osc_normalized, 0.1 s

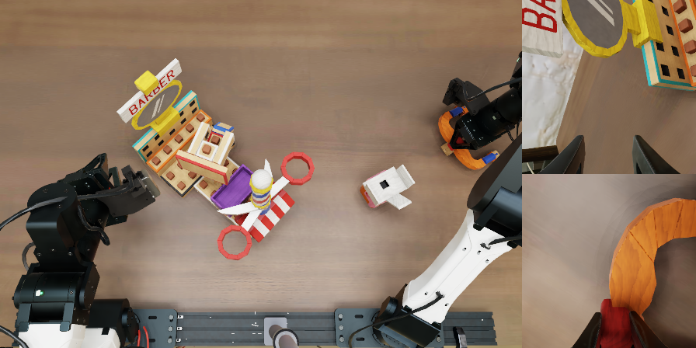R 362 -416 52, -5 22 -97, 48 -85 -22, 19. L 261 247 201, 87 -1 -50, -47 -34 -82, 31. Camera 32 -2 896, 29 -1 -96, 0 -100 1

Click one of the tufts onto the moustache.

[0.004, 0.002, 0.001, 0.005, 0.001, 0.000, 1.00, 0.000, 0.000, 0.000, 0.000, 0.000, 0.000, 0.33]
